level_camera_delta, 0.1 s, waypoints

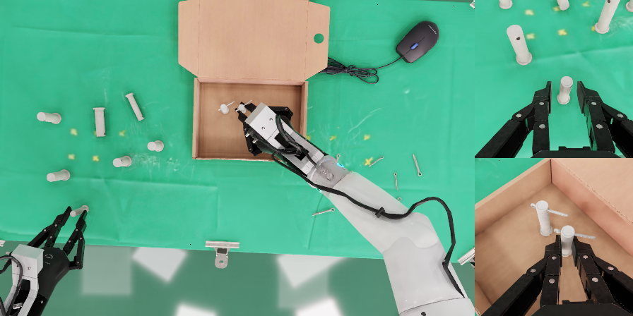R -1 838 73, -55 68 49, 66 -1 75, 13. L -366 826 -157, 17 67 72, 98 0 -22, 30. Camera 871, -1 100 -4, 100 1 0

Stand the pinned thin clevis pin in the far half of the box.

R496500498500500501515 L501501503500501500470
